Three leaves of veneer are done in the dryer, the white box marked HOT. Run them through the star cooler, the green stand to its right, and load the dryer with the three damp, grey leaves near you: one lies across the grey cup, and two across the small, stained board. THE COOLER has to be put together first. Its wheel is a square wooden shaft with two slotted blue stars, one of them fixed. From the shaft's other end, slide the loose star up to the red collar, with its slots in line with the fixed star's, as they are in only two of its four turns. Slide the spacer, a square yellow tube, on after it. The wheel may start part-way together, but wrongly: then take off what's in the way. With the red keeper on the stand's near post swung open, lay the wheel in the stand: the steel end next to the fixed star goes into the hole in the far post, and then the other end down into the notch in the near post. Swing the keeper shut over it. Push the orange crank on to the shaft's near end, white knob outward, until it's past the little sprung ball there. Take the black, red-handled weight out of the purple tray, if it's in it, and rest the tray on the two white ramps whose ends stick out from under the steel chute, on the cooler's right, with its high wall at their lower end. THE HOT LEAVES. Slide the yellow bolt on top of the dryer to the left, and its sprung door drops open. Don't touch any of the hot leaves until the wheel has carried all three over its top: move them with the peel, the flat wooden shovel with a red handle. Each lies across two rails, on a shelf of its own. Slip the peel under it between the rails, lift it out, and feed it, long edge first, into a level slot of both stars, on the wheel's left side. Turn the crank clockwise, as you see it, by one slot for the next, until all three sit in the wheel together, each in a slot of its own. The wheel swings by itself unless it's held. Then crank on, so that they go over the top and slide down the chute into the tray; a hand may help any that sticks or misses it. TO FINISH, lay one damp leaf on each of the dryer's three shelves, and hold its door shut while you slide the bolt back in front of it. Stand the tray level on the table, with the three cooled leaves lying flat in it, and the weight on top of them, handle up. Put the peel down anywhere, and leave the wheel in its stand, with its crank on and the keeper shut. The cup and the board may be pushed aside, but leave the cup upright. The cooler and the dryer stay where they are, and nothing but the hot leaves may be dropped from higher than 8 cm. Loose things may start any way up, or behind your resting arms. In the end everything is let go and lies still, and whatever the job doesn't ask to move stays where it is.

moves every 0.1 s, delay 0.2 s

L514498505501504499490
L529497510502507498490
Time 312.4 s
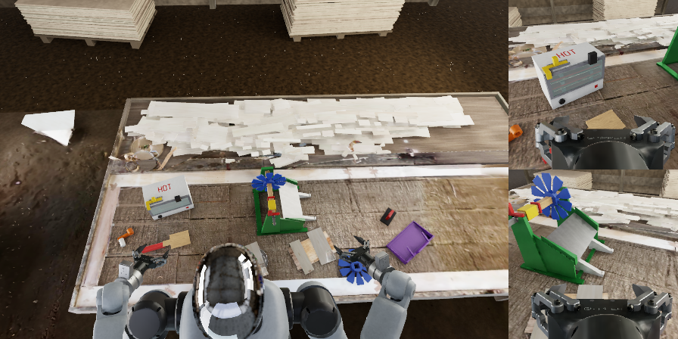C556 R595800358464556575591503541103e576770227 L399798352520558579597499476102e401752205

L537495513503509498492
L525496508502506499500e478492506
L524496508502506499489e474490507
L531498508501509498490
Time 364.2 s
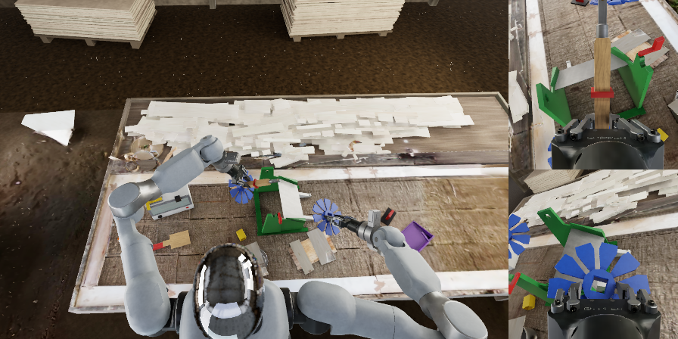C556 R580792383453564561587542523055e624701260 L495782415551586498478511403022e392712355

R476480510501502507490e501497506
R469478510502500508490
R479486507501500505490
R480484508501501505490
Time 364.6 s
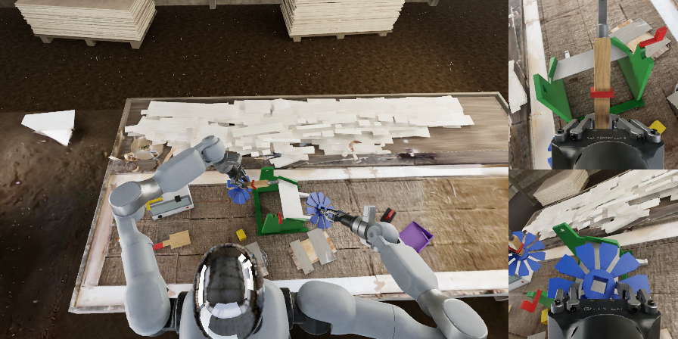C556 R571785387448558563584550522055e624700262 L493784415547588499478510403022e393711356

R476479510501501506490 Le500492500
R470476511502500507490 Le500491500
R479483508502500505490
R479483508502501505490
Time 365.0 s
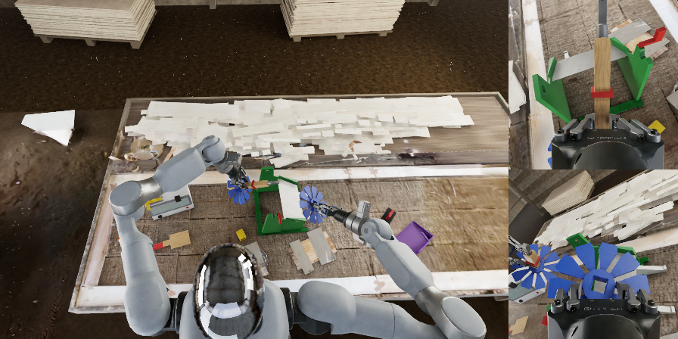C556 R562778391445553564580556521055e625702264 L493784415547588498478510403022e393710356

R476480510501502506490
R469475511502500508490
R478482508502500505490
R480484508501501505490
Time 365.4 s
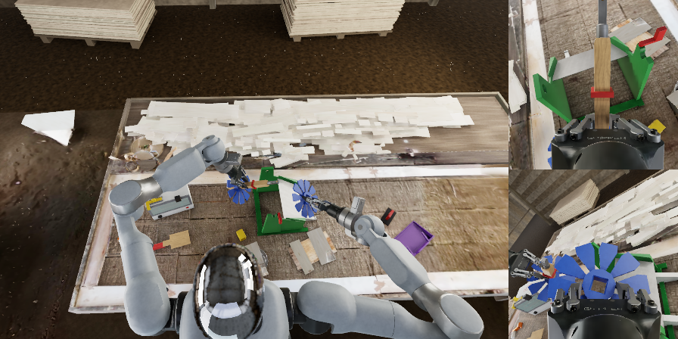C556 R554772394443548566576562520055e625704266 L493784415547588499478510403022e393709356

R476480510501501506490
R471476511502500507490 Le500493500
R479482508502500505490 Le500492500
R483485506502500504490
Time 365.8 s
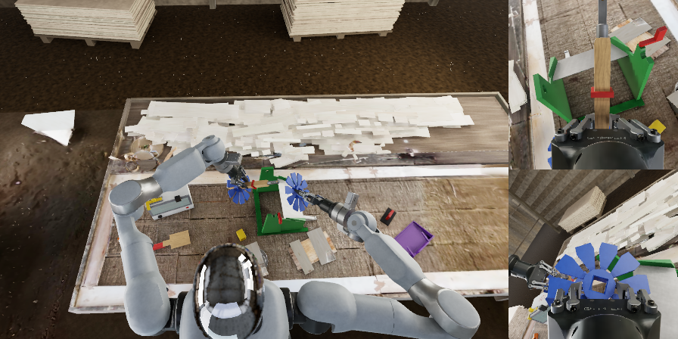C556 R545764398440542568571568520055e626706269 L493784415547588499478510403022e393709356

R485487506501501504490
R484487505501501504490
R487489504501500503490
R489491503501500502490
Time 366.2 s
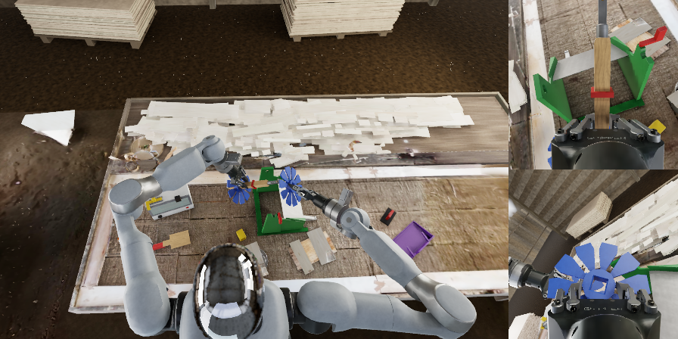C556 R537758402438537570566572520055e627708274 L493784415547588499478510403022e394707356

R492492503501500502490
R493493502 Le500493500
R495494503501500502490 Le500492500
R495494503
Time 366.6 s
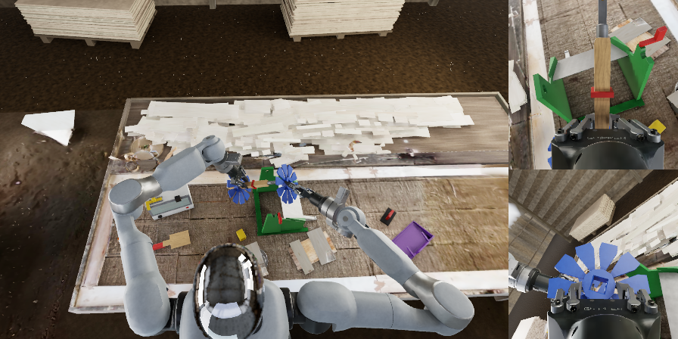C556 R533755403437534570564574521055e627709276 L493784415547588499478510403022e394706356

R494495502
R494495502501500501490
R496495501
R498498500
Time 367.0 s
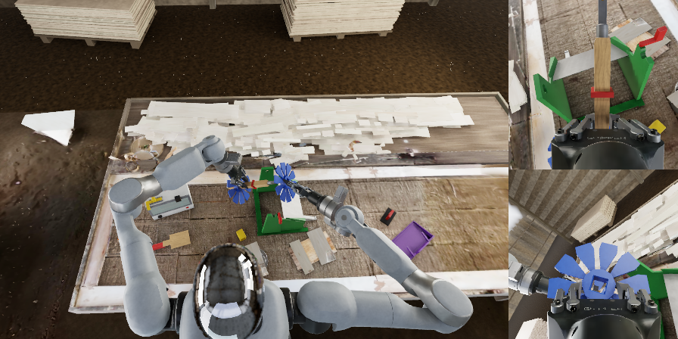C556 R531753404437533571563575521055e627710277 L493784415547588499478510403022e394705356

hold
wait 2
R493504503
R487509505
R481515505
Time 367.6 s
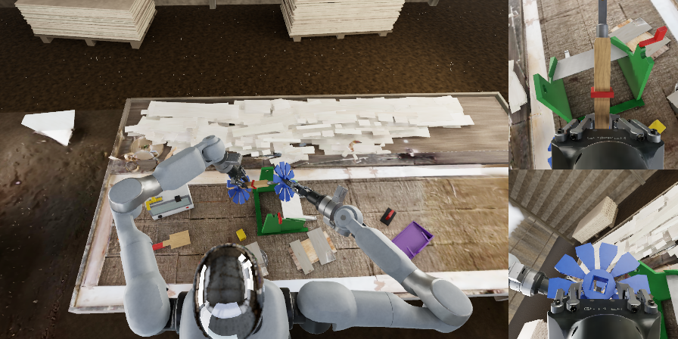C556 R530752404437532571562575521055e627710278 L493784415547588499478510403022e394705356

R480517505
R479517505
R479518506
R482515505
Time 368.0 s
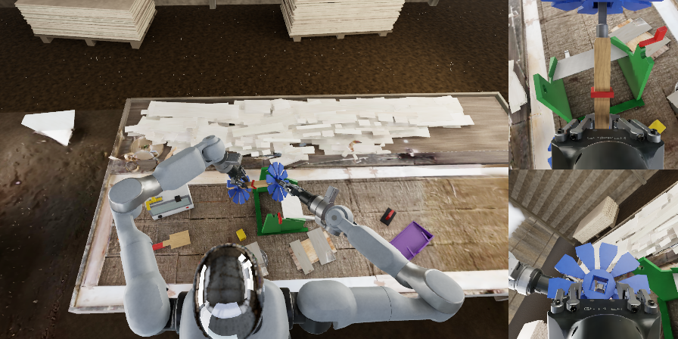C556 R523757407437531571562575522055e627713285 L493784415547588499478510403022e394705356

R485513504
R489510503
R490510503
R487511503
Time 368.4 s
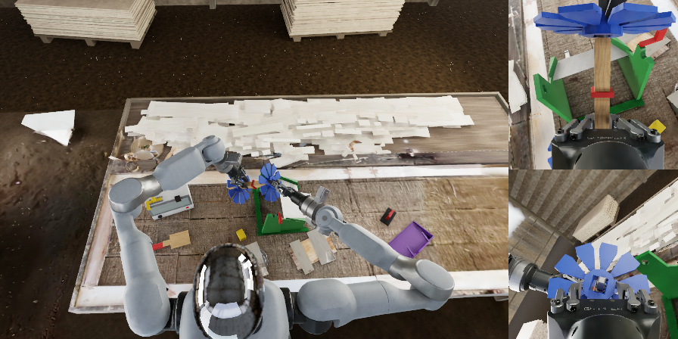C556 R516762409437532571562575522055e626717293 L493784415547588499478510403022e394705356

R483513504
R481514505
R482514504
R488509503
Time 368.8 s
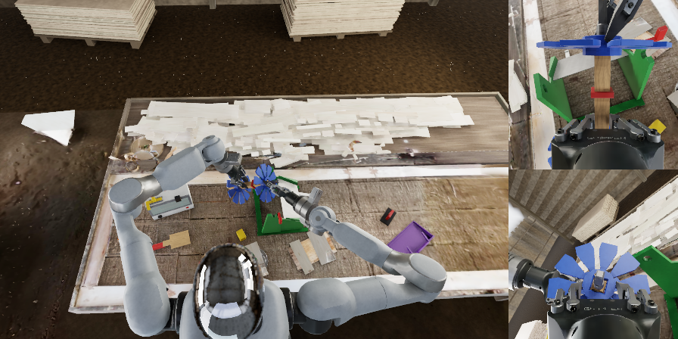C556 R511767410437532571562575521055e624720299 L493784415547588499478510403022e394705356

R491508502e496512507
R491507503e496512507
R491507502
R493506502
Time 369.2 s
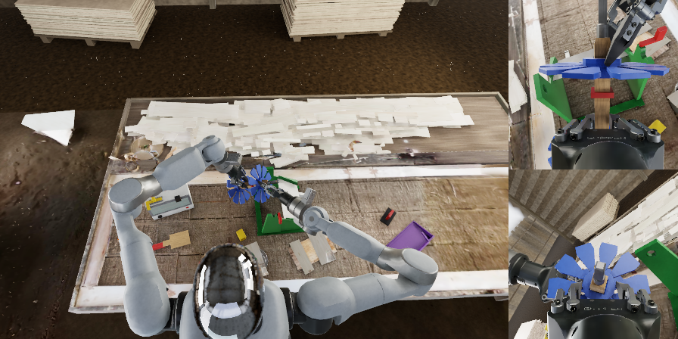C556 R506770412437532571562575521055e623724304 L493784415547588499478510403022e394705356

R494505502
R495504501
R495504501
R495504502
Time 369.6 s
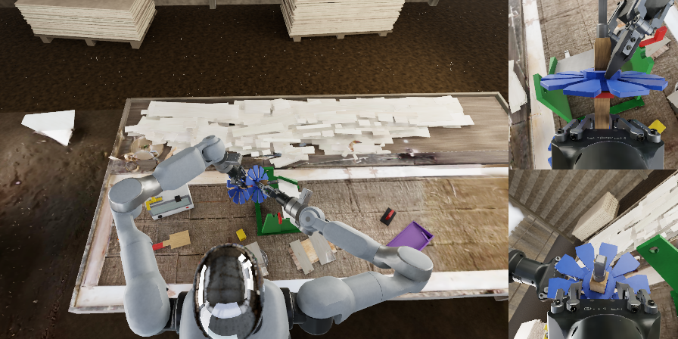C556 R503773412437532571562576521055e621727306 L493784415547588499478510403022e394705356

R495504501
R496503500
R497503499 L501500498
R498502499 L502500498
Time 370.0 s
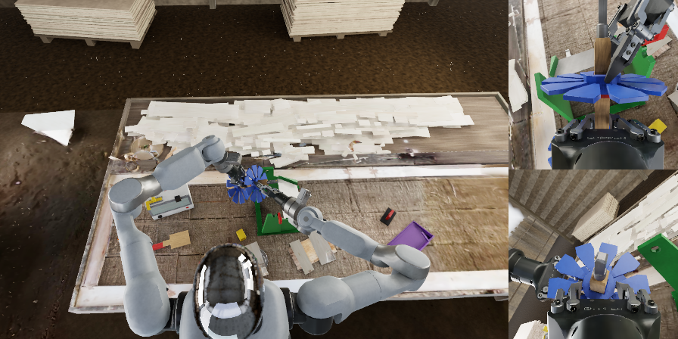C556 R502773413437532571562575521055e621728308 L492784415547588499478511403022e394705356

R498502499 L502500498
R498502499 L502500498
R498502499 L502499498
R498502498 L502499498
R498502498 L502499498
R499502498 L502499498
R499502498 L502499498
R498502498 L502499498
R498502498 L502499498
R499502498 L502499498
R499502498 L501499498
R498502498499500500517 L501499498
R498502498499500500517 L501499498
R498501498499499500514
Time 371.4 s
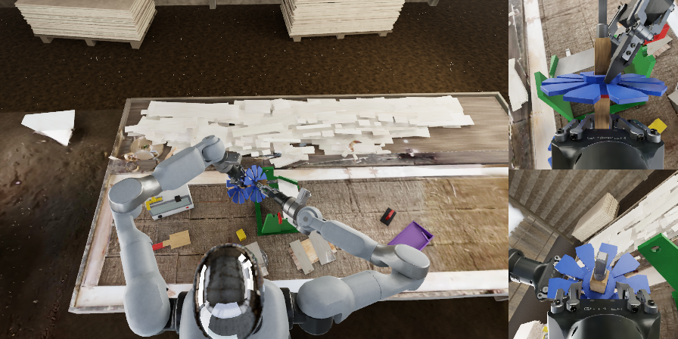C556 R502774414437532571562575521055e620728308 L492784415547588499478511403022e394705356

R499502498499499500505
R500503499 L499500502
R500503499 L499500502
R500503499 L500499502
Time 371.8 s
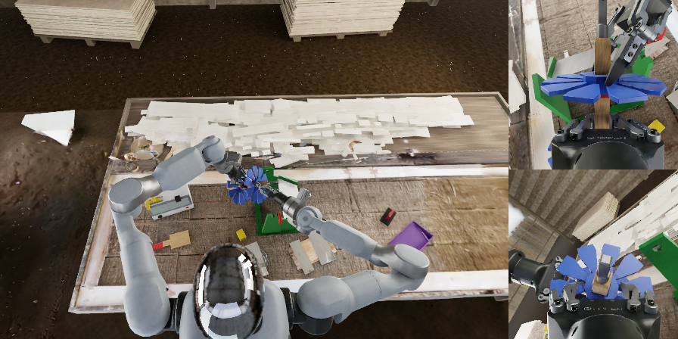C556 R501773413437532571562576521070e620728308 L493784414547588498478510403022e394705356

R510498488 L500500502
R519494477 L499500502
R520493478 L498501503
R506496474498497497500 L496502504
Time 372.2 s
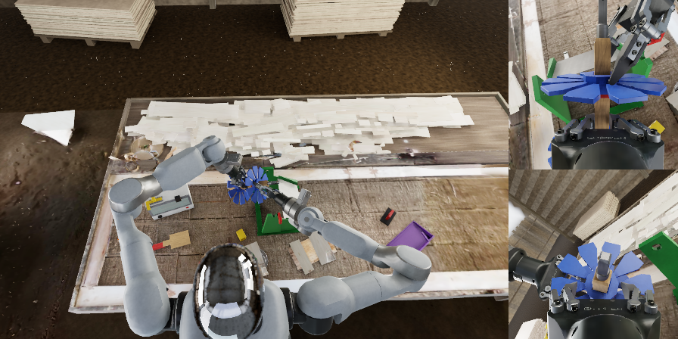C556 R503772411436532570562576521070e621727306 L494783414548588498477510403022e394705356

R496498467497494494500 L495502504
R494496469498494494500 L495502504
R489498471499493494500 L495502504
R484500470498491493500 L495502504
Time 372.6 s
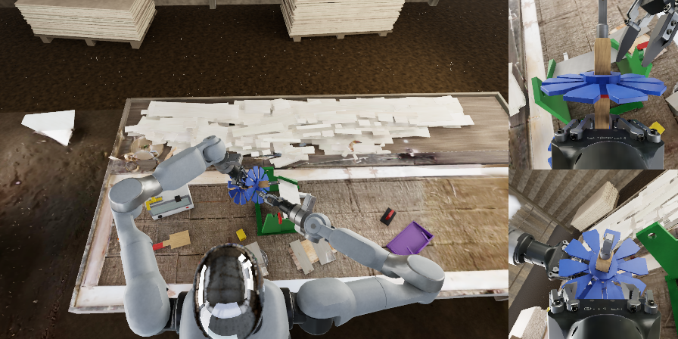C556 R505772401435536567564574522070e624722298 L494783414548588498477510403022e394705356

R481501469497490493500 L495502504
R482501470498491492500 L496502503
R481503470498491491500 L497501502
R480503471498491492500e497509508 L498501501
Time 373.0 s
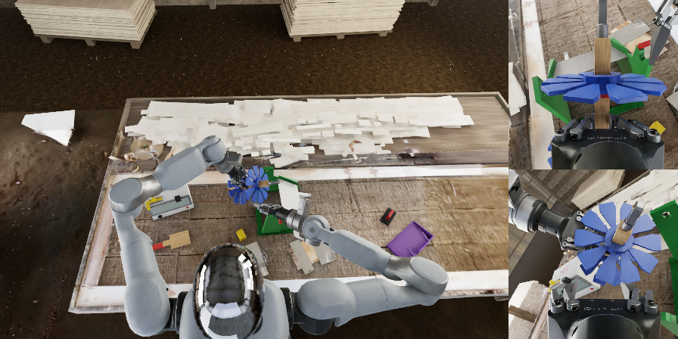C556 R499772388431545557567569527070e625720296 L494783414548588498477510403022e394705356

R482509474498492491495e495513512 L498501501
R483518475498492489495 L498501501
R485515480499493491500 L498501501
R488520485500494491500 L498501501
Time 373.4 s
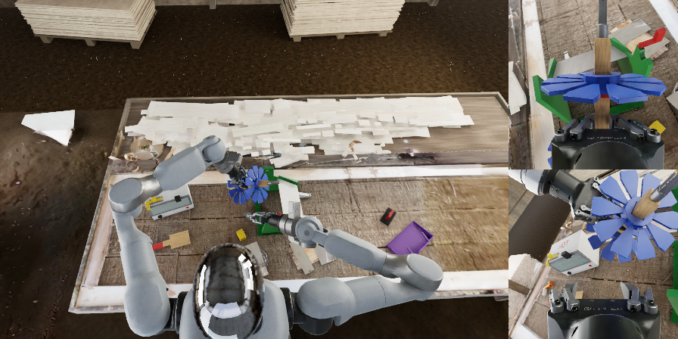C556 R492777376433558546574559534068e623723301 L493783414547588498478510403022e394705356

R491529488501495488500
R492527489500495490500
R494528493500496490500
R498535499501498488500
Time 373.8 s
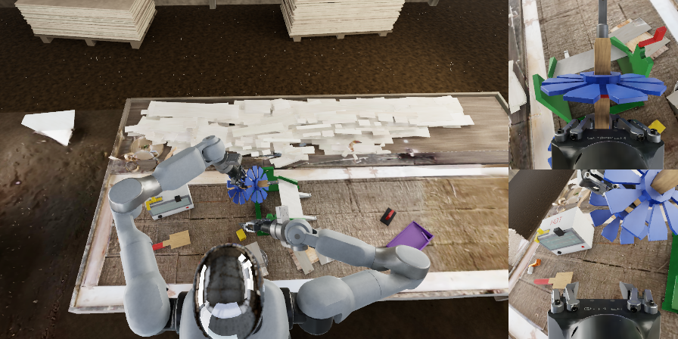C556 R488786370439568541578547540066e620729310 L493784415547588499478510403022e394705356

R496536498501498489500
R498537499501498489495
R501538502502499489495
R501539503502499489500e481523516
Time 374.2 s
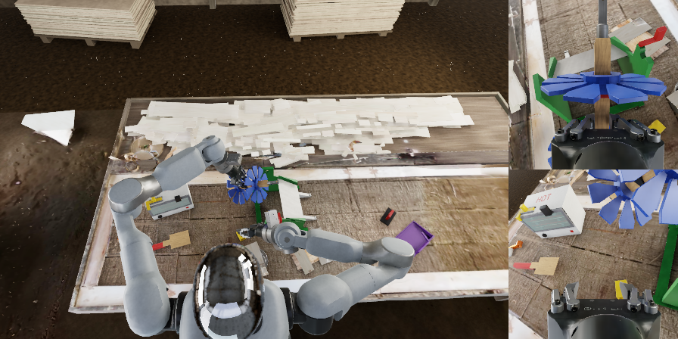C556 R487799369448576540583534543065e614735319 L493784415547588499478510403022e394705356

R501525501500500493500e488515509
R500525501500500493500
R502531505502500491500
R501536503502499490500
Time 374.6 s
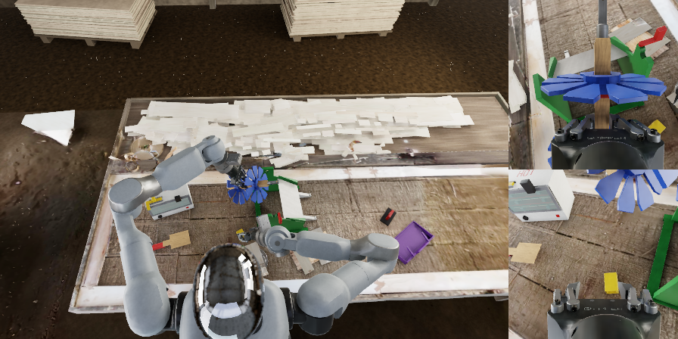C556 R487811370457581541586523545061e608741324 L493784415547588499478510403022e394705356

R502524501501499493500
R502519501501500494500
R503518503501500494500
R501519501500500495500
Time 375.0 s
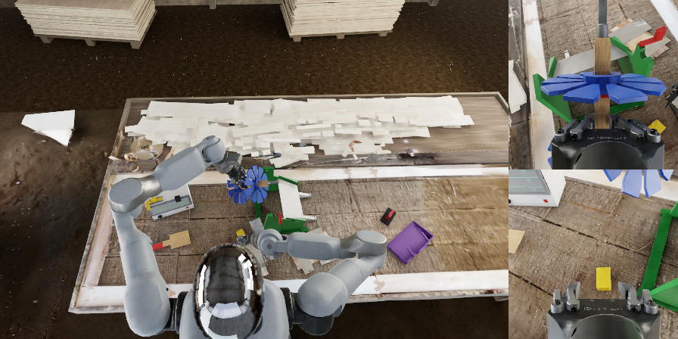C556 R487822371467584543588511546061e602747329 L493784415547588499478510403022e394705356

R502515503501500496500
R502513502501500496500e493499509
R502511501501500497500e494497509
R501507503501500497500
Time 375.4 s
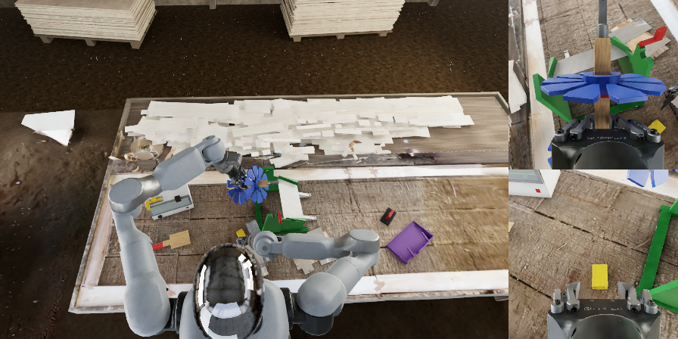C556 R487828372472586543588505547061e598750332 L493784415547588499478510403022e394705356

R502506503
R501506502500500498500
R503507502
R502506501501500498500
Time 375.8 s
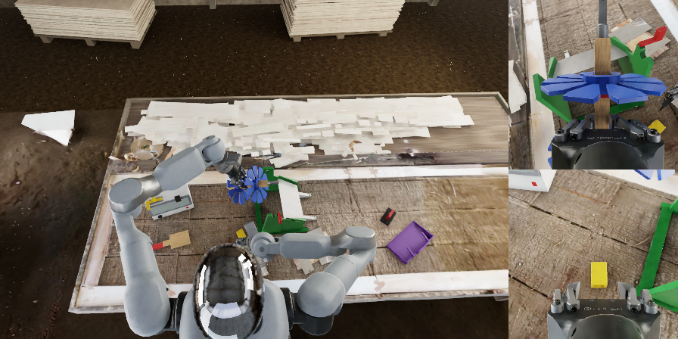C556 R487831372475586544588502547061e596749334 L493784415547588499478510403022e394705356

R502504501e497497505
R501502500e498496504
R502500502
R502500502
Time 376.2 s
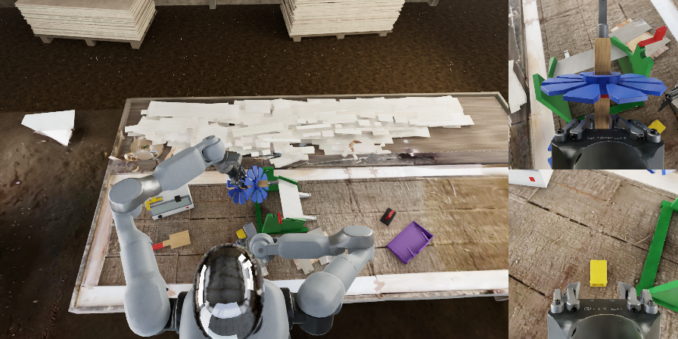C556 R488833372476586544588500547061e595750335 L493784415547588499478510403022e394705356

R501501501
R502500501
R502500501
R502500501
R502500501
R502500501
R501500501
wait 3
R497512507
R493524513499500500500
R493531514
R494530514
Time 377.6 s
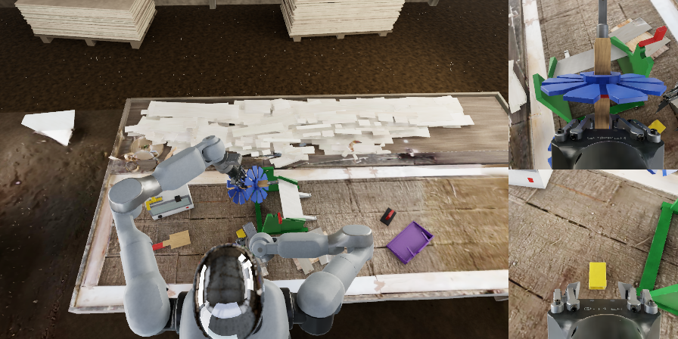C556 R487836374476586545588500547061e593750336 L493784415547588499478510403022e394705356

R495524511
R496518508
R498509504500500499460
R499504500500500499460
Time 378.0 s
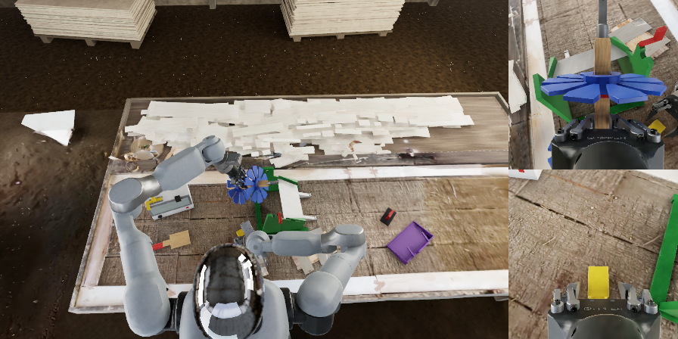C556 R484846379476587544588500547061e589753338 L493784415547588499478510403022e394705356

R499502499500500500460
R499502499499500500468
R500502499499500500469
R500501499499499500469
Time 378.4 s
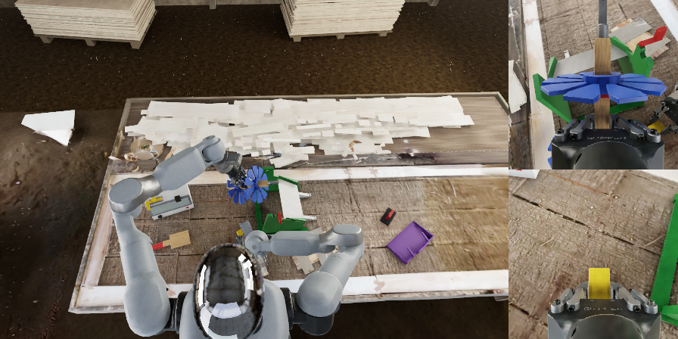C556 R484847380477587544588499547032e588754339 L493784415547588499478510403022e394705356

R500501499500499500469
R501489499
R502477499
R499467501
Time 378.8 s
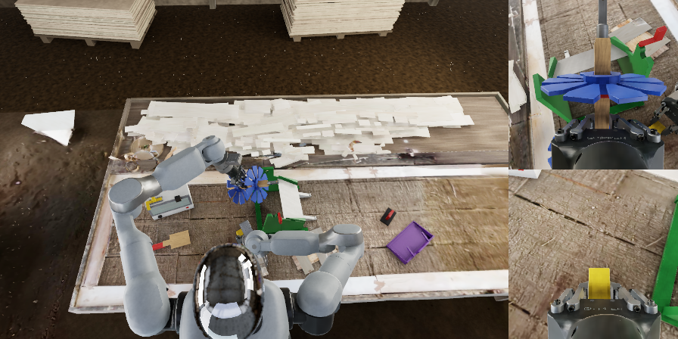C556 R484847380477587544588500548032e588754339 L493784415547588499478510403022e394705356

R498466502
R498479501
R499491501
hold
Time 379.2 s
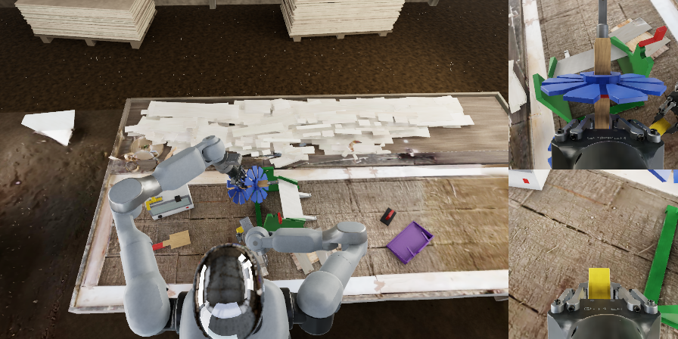C556 R484836380477587544588500547032e590750339 L493784415547588499478510403022e394705356

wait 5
R503489490494502504490
R505478480488504508490
R504479488492503507490
R503479487492503507490
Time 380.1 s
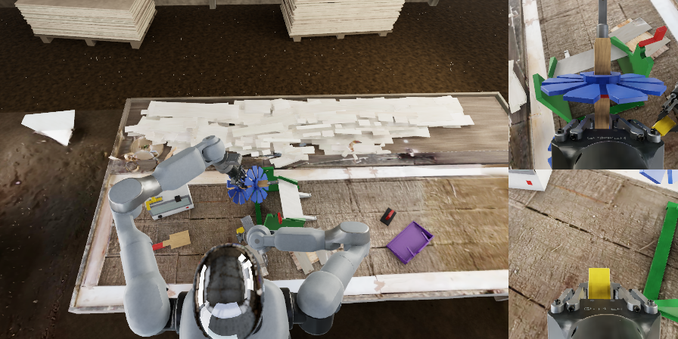C556 R485833376474589538589506546032e592748338 L493784415547588499478510403022e394705356

R505477478487503509490e521480490
R504479488492502507490e517480493
R506480489493503507490
R506479476489504511490 Le501493500
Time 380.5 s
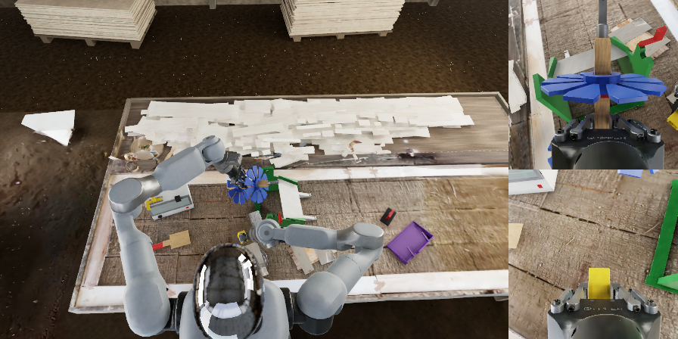C556 R486824369466590526589522540032e601742334 L493784415547588499478510403022e394704356

R507483485493503508490 Le501493500
R508485484493503509490
R507482474490504513490 L502500499
R509488483493503508490 L502500499
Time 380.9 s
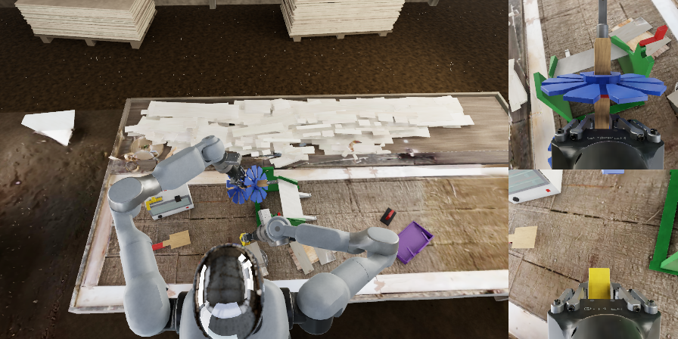C556 R488816362455588517587538532032e609737327 L492784415547588499478510403022e394703356

R508490483494503508490 L496499485502506501490
R506486478493503512490 L491498472504511503490
R510490479493503509490e517482472 L491498472504510503490
R509489479493504509490e515482472 L492498470503511503490
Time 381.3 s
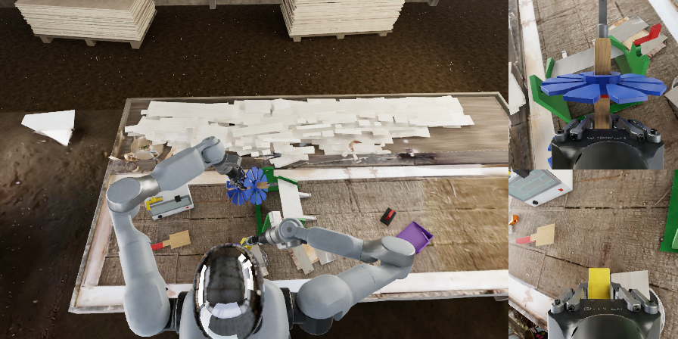C556 R490810354443581511581554524032e616732316 L491784412546589499473512404022e392702355

R509486477493504512490 L489498467504513503490
R509491480494504510490 L490498471503511503490
R511492477493504510490 L492501470503511503490
R510487473492504513490 L491503466505513503490
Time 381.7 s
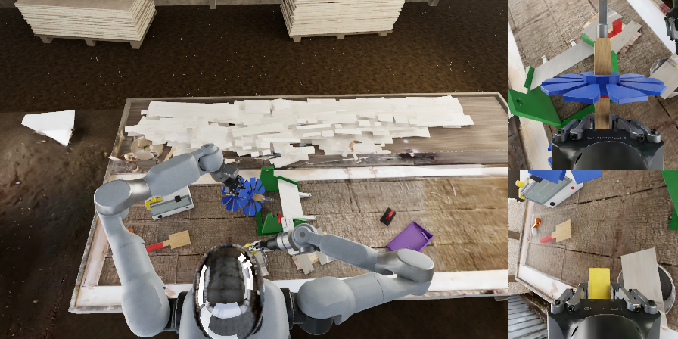C556 R493804346431572506572568514032e623725303 L487783400542591497458516411022e386698351

R510493479494503509490 L492503473503510503490
R510493478494504510490 L495507473503511503490e492504495
R510487473492504514490 L495511470505514504490e492506495
R511495479493504509490 L498509473502510502490
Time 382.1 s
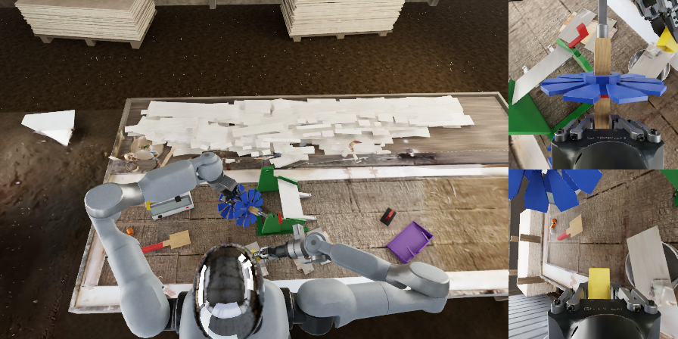C556 R496799337421561504561579505032e626718290 L484784390537593496444519419022e382696348

R510495481494504509490 L501514475502510503490
R510489476493504513490 L499521476504512504490
R511495480494504508490 L500518477503510503490
R510496481494504508490 L503520478502510503490
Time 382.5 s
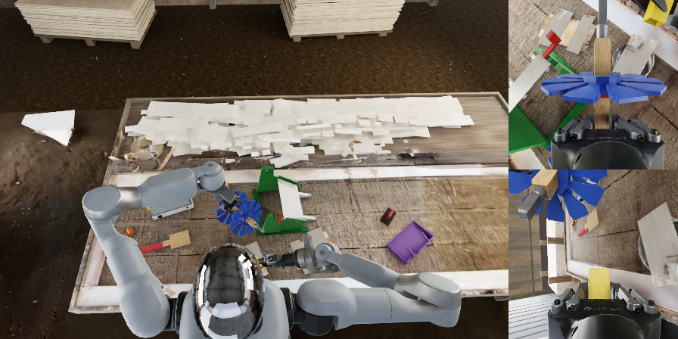C556 R498794330413548504548588497032e627712282 L482787382533594496433521428022e380697347

R508490480494503511490 L504523481504510503490
R510494480493503509490 L505525478502510503490e507512506
R507499489496502505490 L502515485501506502490e504510504
R503502495 L502511490501505502490
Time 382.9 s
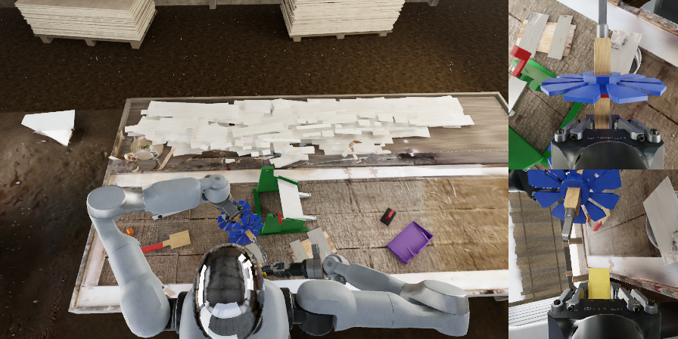C556 R502789321406533505532594486032e627707276 L483796373528596497421521442022e382699349

R501502499 L502511491502505502490
L503513489501505502490
L502511490501504501490
L501509493501503501490
